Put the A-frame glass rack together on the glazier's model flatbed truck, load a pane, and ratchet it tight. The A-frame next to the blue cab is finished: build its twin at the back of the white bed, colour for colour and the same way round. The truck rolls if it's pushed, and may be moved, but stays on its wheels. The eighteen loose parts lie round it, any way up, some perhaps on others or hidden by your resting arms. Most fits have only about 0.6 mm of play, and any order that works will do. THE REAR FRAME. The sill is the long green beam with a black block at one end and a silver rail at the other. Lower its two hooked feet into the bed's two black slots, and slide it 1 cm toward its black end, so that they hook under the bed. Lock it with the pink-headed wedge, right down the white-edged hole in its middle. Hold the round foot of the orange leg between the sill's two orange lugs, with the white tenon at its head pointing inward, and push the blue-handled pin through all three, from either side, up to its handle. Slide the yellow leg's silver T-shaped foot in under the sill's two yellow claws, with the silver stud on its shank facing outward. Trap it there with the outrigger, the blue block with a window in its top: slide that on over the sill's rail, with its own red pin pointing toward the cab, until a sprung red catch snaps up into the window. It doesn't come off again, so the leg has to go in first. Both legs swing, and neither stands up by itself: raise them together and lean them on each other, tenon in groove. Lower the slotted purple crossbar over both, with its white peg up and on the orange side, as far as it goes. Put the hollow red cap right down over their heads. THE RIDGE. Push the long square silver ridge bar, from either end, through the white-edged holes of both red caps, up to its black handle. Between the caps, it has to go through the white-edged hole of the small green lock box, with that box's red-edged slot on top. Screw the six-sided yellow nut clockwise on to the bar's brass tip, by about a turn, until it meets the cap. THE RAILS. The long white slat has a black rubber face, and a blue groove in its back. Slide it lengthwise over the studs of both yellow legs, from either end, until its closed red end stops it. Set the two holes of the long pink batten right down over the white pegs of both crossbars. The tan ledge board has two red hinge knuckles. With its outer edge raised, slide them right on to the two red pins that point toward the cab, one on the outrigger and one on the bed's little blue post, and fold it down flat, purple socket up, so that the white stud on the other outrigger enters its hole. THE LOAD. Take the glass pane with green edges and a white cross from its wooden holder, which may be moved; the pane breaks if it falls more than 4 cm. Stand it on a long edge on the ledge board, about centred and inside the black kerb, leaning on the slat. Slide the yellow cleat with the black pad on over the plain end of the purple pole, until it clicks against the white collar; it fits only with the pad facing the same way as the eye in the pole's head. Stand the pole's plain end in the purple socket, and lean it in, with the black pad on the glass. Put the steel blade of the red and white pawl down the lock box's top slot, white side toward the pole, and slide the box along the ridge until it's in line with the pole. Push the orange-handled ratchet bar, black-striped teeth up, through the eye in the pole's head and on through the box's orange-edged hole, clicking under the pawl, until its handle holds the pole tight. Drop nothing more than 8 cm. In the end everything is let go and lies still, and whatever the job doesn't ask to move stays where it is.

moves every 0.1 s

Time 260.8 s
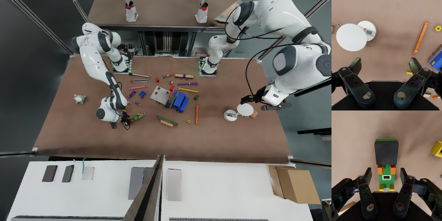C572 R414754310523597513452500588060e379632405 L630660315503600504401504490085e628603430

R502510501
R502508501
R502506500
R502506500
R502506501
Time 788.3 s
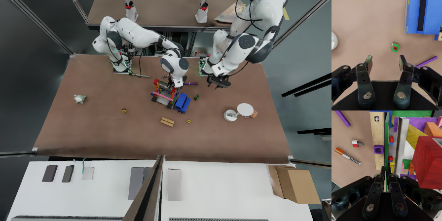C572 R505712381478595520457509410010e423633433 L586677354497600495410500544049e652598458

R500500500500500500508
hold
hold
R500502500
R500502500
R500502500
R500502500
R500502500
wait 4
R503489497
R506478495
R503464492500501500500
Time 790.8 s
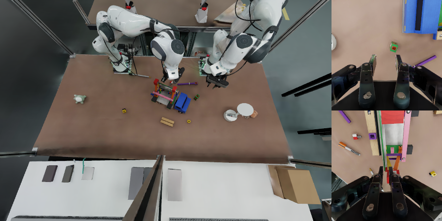C572 R496683374482597516452506412012e416624434 L584678355498600495411500546036e652598458

R467475501499507500500 L478513514501505501500
R463478500499508500500 L472516518501506502500
R458478498498509499500 L464519523500508503500
R466484499498508499500 L471516519500506503500
R463487499497508498500 L469517520500507503500
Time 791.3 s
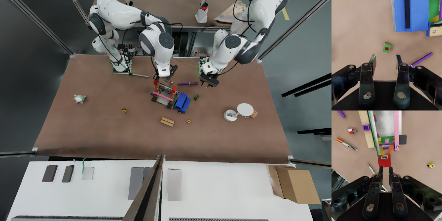C572 R484674372483597516447505415012e407615438 L575682360498600496415500553036e650598456

R461491499497508498500 L466517521500507503500
R455493497497508499500 L461519524500509504500
R463495499497507499500 L469516520500507503500
R461497498497506499500 L468517521501507503500
R459499497496506499500 L467518522501508503500
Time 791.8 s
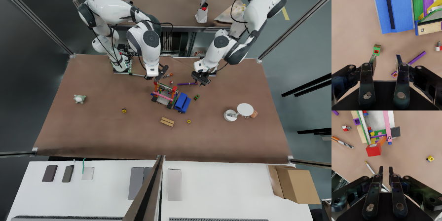C572 R469671370487598516440505420012e396606444 L562687367495600496421499561036e647597455

R454500496496506499500 L462520524501509504500
R462500497496505499500 L470517520500508503500
R460499496496505499500 L469517520500508503500
R457498495495504499500 L467518521500509503500
R453498493495504499500 L462519524500510504500
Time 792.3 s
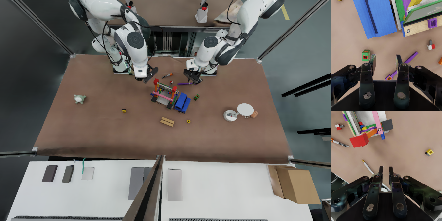C572 R457672368490598516435505424012e387601448 L551691373493600497426497568036e643597453

R461498494495503500500 L470517520500507503500
R466498495495502500500 L469518521501508502500
R471498496494501501500 L468518521501508503500
R473498495494501501500 L463520523500509503500
R478498495495500501500 L471516518500507503500
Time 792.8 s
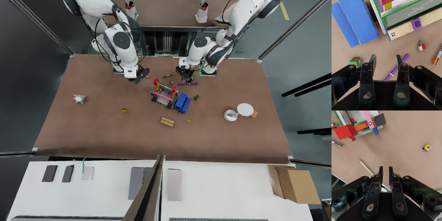C572 R445672367493599515431506428012e380598453 L537697381491600497435496576036e635596452

R477497494495500501500 L470518519500508503500
R475497493495500501500 L468518520501508503500
R472497492494501501500 L464520523501509503500
R477497493495500502500 L472516518500507502500
R468497492494501501500 L470517517500508502500
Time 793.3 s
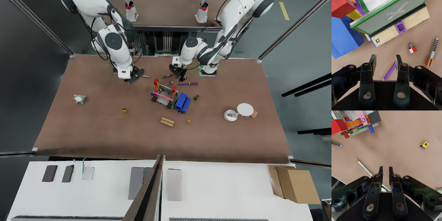C572 R438672366494599515429506430012e376597455 L526703388489599499443495582036e626596452

R460498491494502501500 L467516517500508503500
R452499489494504501500 L462517519500509503500
R459498492494503501500 L471514513499507502500
R460499493494502501500 L469515514499507502500
R460501493494502501500 L466516515499508502500
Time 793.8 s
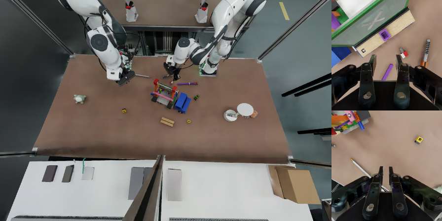C572 R424673363496599513425506434012e370596459 L514708395486599500451494587036e616596454

R456503492494503501500 L462517518499509503500
R464502493494502501500 L470514513499507502500
R467502493494501501500 L469516513499507502500
R470502494494501501500 L467516514499507502500
R470504493494501502500 L463517516499508503500
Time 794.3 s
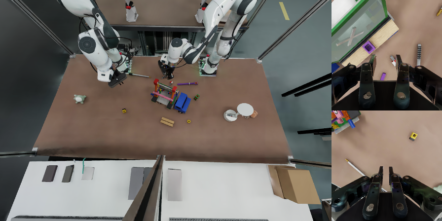C572 R414676361499599511422506438012e365595462 L503712402485599500460493591036e607598457

R475502494495501502500 L470515512499506502500
R477501495495500502500 L469516513499507502500
R479499495495500502500 L467517513499507503500
R478499494495500502500 L462517516499508503500
R481498494495500503500 L471514511499506503500
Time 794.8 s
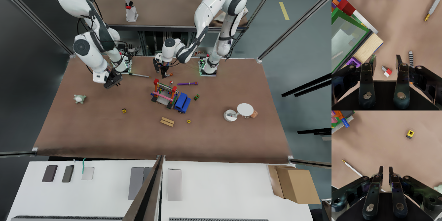C572 R407679360500599511420507440012e363595464 L490718410482598501470494595036e595601461

R482498495495499503500 L469515511499506502500
R484497495495499503500 L467516511500507503500
R484497495495499503500 L463517514500508503500
R485496495495499503500 L471515508500506503500
R488495495495499503500 L470516508499506503500
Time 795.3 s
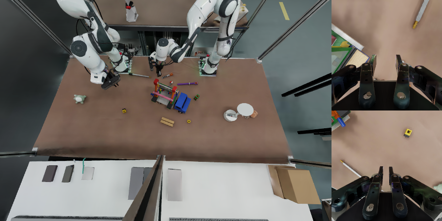C572 R403680360500599510419506441012e362595464 L478723417481598502480494598036e586606464

R490494496495499503500 L467516508499507503500
R492494496495498503500 L463517512499508504500
R492494496496498503500 L470514508500506503500
R492494496496498503500 L468515508500506503500
R495494498496499502500 L466515508500506503500
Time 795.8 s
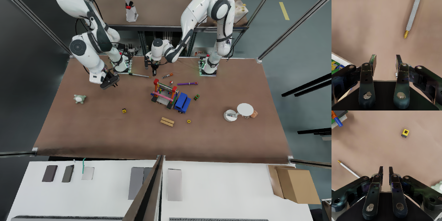C572 R401679359499600508420504441012e362595465 L467728424479598502490496599036e578612466

R497496499497499501500 L461516511500507504500
R499498501 L469513507500505504500
L470513506500505504500
L471513506500505503500
L469512507500506504500
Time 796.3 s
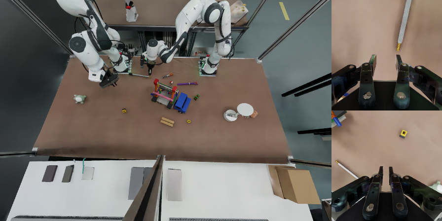C572 R401678359498600506420502440012e360595467 L456733430477597502499497600036e570618467

L466512509500506504500
L465513509500506504500
L464514509500506504500
L464514508500507504500
L464514508500507504500
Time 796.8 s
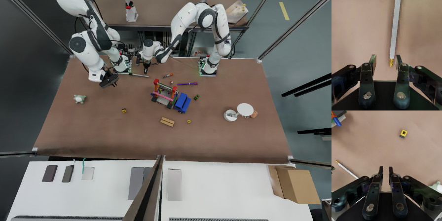C572 R401679359498600506420502440012e361595467 L444738437475597503508499600036e563626467

L464514507500506504500
L465514506500505503500
L465513506499505503500
L466513505499506503500
L471513503499504502500
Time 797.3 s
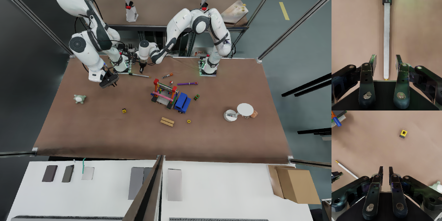C572 R401679359498600506420502440012e361595467 L432744444472596504516500599036e557636468

L475513500
L478512498
L480512497
L483513496
L487513494
